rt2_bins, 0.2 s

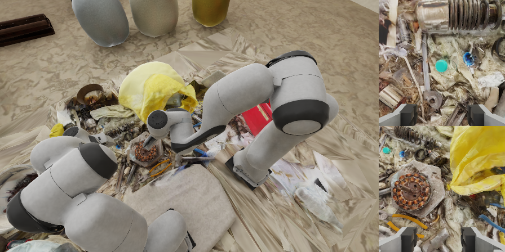R 379 46 308, 26 0 -97, 27 -96 7, 45. L 568 374 152, 0 4 -100, -8 -100 -4, 49. Camera 35 117 1051, 35 -27 -90, -61 -79 0

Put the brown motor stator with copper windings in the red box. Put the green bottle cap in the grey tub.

0 134 146 114 128 126 131 106 139 129 107 128 129 127 87
